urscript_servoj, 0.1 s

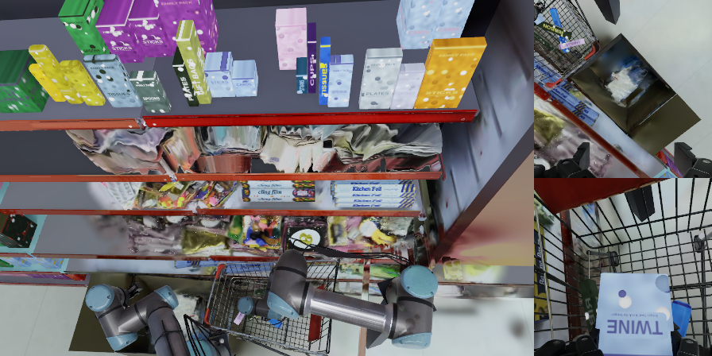R joints 148 -1 76 -148 -106 6, 233 105 -485, 7 -39 -92, -80 53 -28, 64. L joints 104 -120 142 -127 -87 -11, 272 603 155, 24 11 -96, -43 90 0, 87. Camera -240 79 1556, 51 -6 -86, -29 -95 -10
servoj([2.5825, -0.0122, 1.3306, -2.5785, -1.8426, 0.1074]) # right
rq_move(68) # right
servoj([1.8183, -2.0893, 2.4724, -2.2113, -1.5240, -0.1838]) # left
rq_move(3) # left

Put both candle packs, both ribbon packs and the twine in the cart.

servoj([2.5774, 0.0715, 1.3039, -2.6063, -1.8334, 0.1006]) # right
rq_move(186) # right
rq_move(0) # left
